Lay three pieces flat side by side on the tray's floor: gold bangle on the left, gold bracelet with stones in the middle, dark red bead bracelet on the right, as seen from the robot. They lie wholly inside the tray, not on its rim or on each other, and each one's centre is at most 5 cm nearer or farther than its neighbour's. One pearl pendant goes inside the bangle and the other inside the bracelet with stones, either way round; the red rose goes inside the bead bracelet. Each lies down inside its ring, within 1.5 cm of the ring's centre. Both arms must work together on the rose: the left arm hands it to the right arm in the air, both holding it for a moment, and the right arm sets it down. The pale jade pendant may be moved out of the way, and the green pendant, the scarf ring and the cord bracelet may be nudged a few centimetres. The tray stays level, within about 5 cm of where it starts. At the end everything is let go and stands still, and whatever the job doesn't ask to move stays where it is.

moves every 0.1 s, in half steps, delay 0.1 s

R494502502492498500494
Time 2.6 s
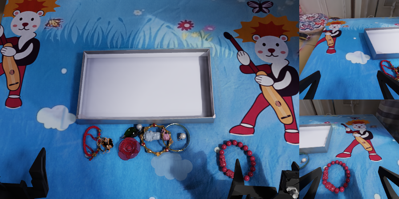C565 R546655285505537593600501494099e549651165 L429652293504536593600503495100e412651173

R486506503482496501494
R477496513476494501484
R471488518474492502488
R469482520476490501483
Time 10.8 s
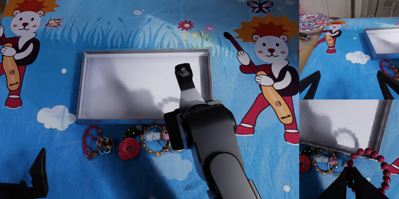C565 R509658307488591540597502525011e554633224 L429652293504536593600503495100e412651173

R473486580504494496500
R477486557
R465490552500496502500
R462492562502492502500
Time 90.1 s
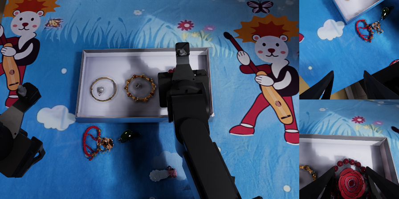C565 R509669341496562578600500505054e541629234 L438647291514597521584500446052e369576243

hold
R500474500
R498446500498498500500
R474432504498482500495
R450426505498468500495
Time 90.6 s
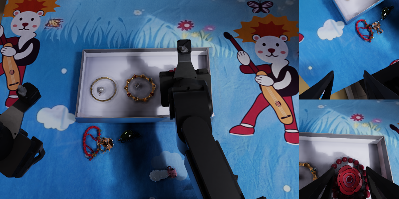C565 R509666340494567574600499509053e543628234 L438647291514597521584500446052e369576243

R438442506496466500495
R436452510498466498495
R438470504494464496495
R444484501492466496495
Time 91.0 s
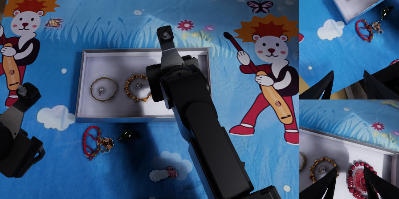C565 R497659339476572565594500535045e545623239 L438647291514597521584500446052e369576243

R448488501492468494495
R446488499490466493495
R440490500492466494495
R440492502494472496495
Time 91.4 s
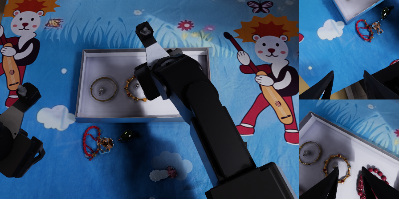C565 R492659339467578552583499555038e544616245 L438647291514597521584500446052e369576243

R440496498494478498495
R446502495498484500495
R458506498500490500495
R466508496500492500495
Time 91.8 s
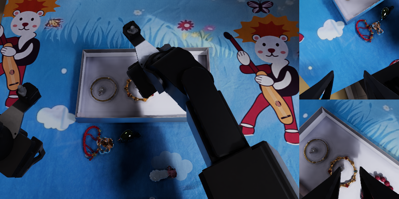C565 R488662339463581546578500563030e542611249 L438647291514597521584500446052e369576243

R464502498502492500495
R460498500502492500495
R458496500502492502495
R458496498502492502495
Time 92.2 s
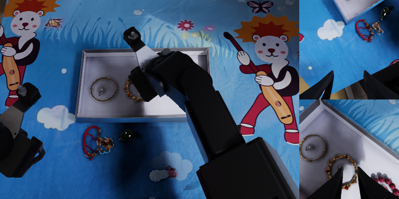C565 R487665339463581545577500564023e540609250 L438647291514597521584500446052e369576243

R464494498502494500495
R466488500502494500495e487486511
R462482500504494502495e488486509
R468480502506494502495
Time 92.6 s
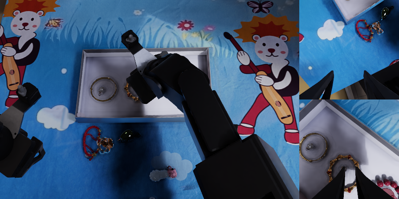C565 R486667338463582543576500565017e539608251 L438647291514597521584500446052e369576243

R470482502504494502495
R472482502504496502495
R474482502504496502495
R476486499502496502495
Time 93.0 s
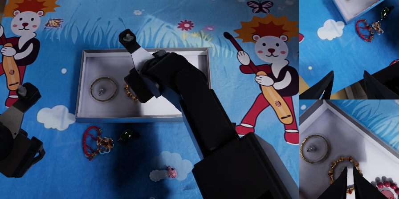C565 R485666338463582544576499565007e539607251 L438647291514597521584500446052e369576243

R482492499502498502495
R492496500
hold
hold
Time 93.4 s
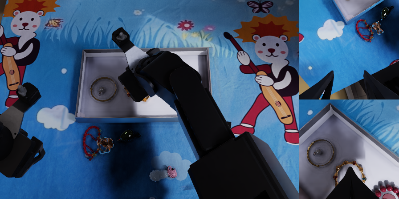C565 R482665338462581544575499567000e538607252 L438647291514597521584500446052e369576243

hold
R500508500
R498514502
R498520500
R498518500
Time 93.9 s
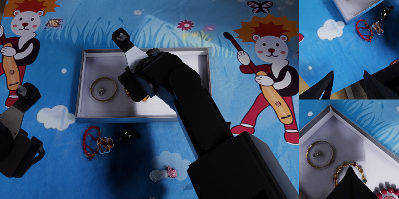C565 R482666339461580545575500566000e537607252 L438647291514597521584500446052e369576243

R500510500
R504506502
R504504502
R504504500
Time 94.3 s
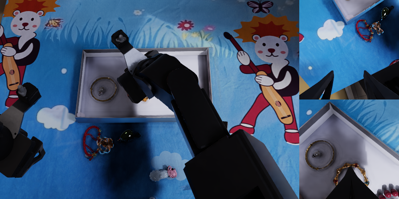C565 R481667339461580545575500566000e536606252 L438647291514597521584500446052e369576243

hold
hold
hold
hold
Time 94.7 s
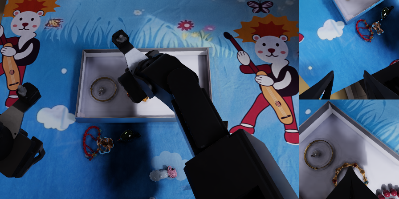C565 R481667339461580545575499566000e536606252 L438647291514597521584500446052e369576243

R504502496
R509504489
R511504487
R521510485
R539518484
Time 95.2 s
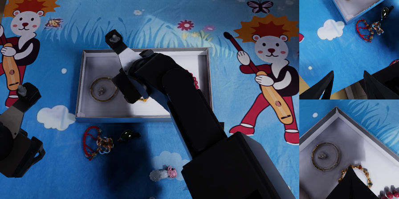C565 R479665338460580545573499568000e536607251 L438647291514597521584500446052e369576243

R543516485
R533512488
R525510488
R527512486
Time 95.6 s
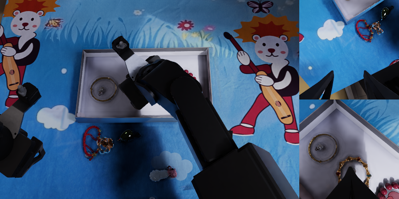C565 R482667335461580545573498568000e540611249 L438647291514597521584500446052e369576243

R531516486
R533518488
R531518488
R528512492
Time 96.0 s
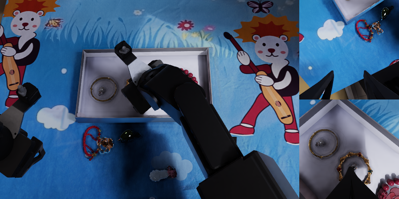C565 R483668333461580545573498568000e542613247 L438647291514597521584500446052e369576243

R526512494
R524492499
R522476497
R531458488
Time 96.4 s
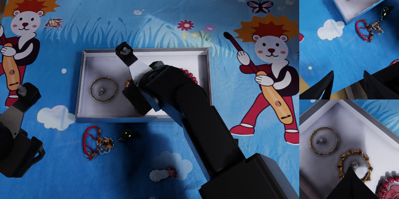C565 R484666333461581544574498568000e545614246 L438647291514597521584500446052e369576243

R541450476e559518475
R548454471e562520470
R549460473
R527480480
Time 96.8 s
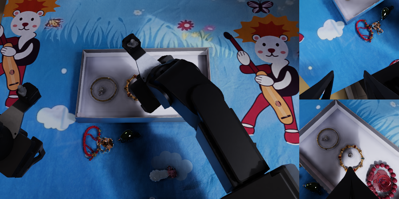C565 R490656328462581544574499567000e551616243 L438647291514597521584500446052e369576243

R514494491
R516506495
R518508495
R518508495
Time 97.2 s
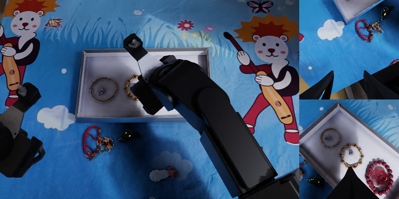C565 R489654327461580545574498567000e553617242 L438647291514597521584500446052e369576243

R518508495
R518508497
R514504499
R504500500
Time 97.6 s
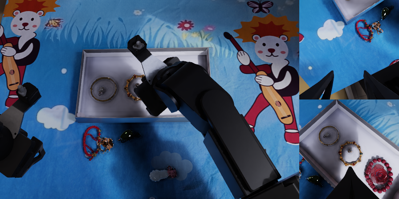C565 R492655327461581545575499567000e554618241 L438647291514597521584500446052e369576243

hold
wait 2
R490506509498508498500
R483510519496520498500
R464514528494528498500
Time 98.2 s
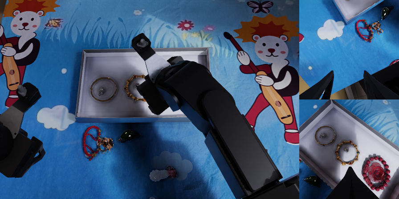C565 R494657329467582547580498559000e551618242 L438647291514597521584500446052e369576243

R440512532494530498500
R434512532494530498500
R448504535496526498500
R466500528498518498500
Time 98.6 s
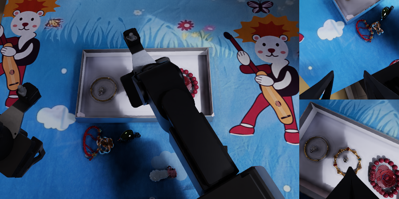C565 R486661335479584550592500539000e540617244 L438647291514597521584500446052e369576243

R481510519498510498500
R487516513500506498500
R486516509
R478506507500502500500
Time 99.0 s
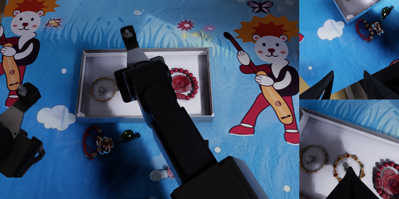C565 R486665337483585550594499533000e534615247 L438647291514597521584500446052e369576243

R477498509
R479496509e485478517
R482498507e489478515
R492504506502496494500
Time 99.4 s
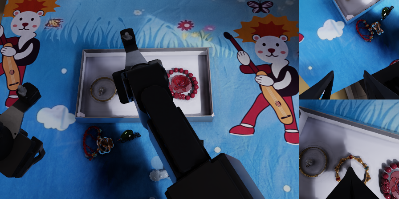C565 R483667337482585550595501532000e533614247 L438647291514597521584500446052e369576243

R496504506
R496498506
R488490507
R486488507
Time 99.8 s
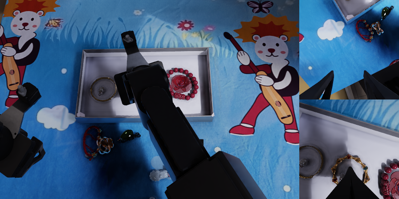C565 R485669337484585549595500531000e532613248 L438647291514597521584500446052e369576243

R486488507
R486486507
R484488505
R486494501
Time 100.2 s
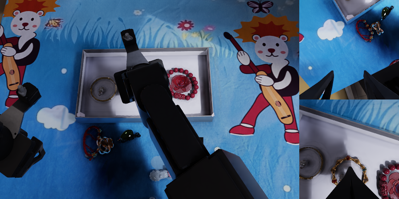C565 R484668338484585550595499532000e532612249 L438647291514597521584500446052e369576243

R492500498
hold
hold
hold
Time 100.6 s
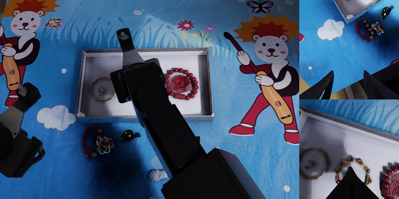C565 R483668338483585550595500532000e531612249 L438647291514597521584500446052e369576243

hold
R502498494500510498512
R501498488498518498512
R487494487498510502508
R481502479496510502513
R489504479496516500512
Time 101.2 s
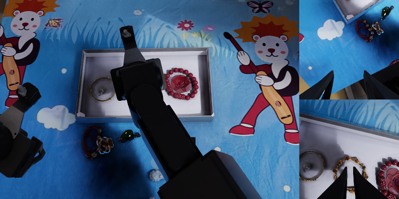C565 R485666337491586551598498520015e530613248 L438647291514597521584500446052e369576243

R489504483498512502507
R487504487
R491504490e502502500
R496504492e504500500
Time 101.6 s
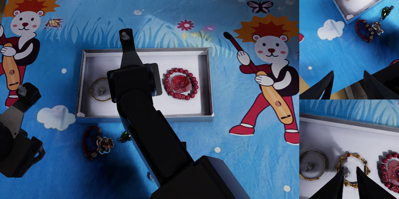C565 R483666335493586550599500514021e529614247 L438647291514597521584500446052e369576243

hold
R506498500
R504502500
R506506498
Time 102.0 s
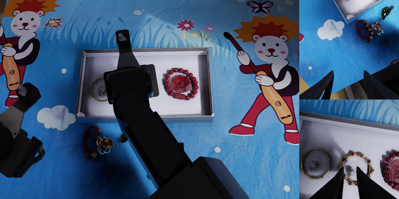C565 R482666335493586551599499516021e528614248 L438647291514597521584500446052e369576243

R508508498
R506506498
R508506498
R508504500
